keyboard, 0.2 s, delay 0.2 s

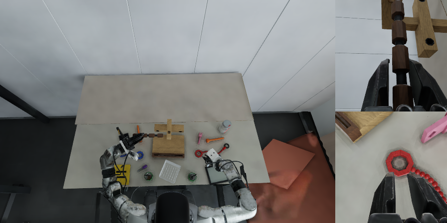R 225 1048 219, -50 70 51, 72 1 69, 14. L -119 852 282, 82 1 57, 2 100 -5, 18. Camera 1104, 1 90 44, 100 -1 0

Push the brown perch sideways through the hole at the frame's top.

L> d1 r1 x13
